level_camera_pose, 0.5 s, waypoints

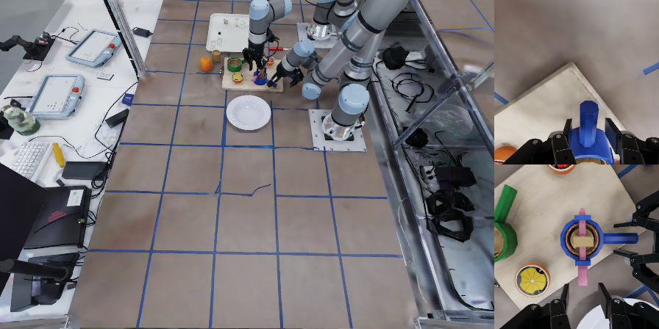R 66 870 1015, 0 100 0, 81 0 -59, 37. L 161 953 1020, -36 90 26, -59 0 -81, 41. Camera 1000, 3 88 48, 100 -3 0
R516718504500600500581500441037 L540738505464590526441500419041

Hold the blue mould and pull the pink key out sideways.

R516718504501600500581500441036 L540740505465590525441500419002
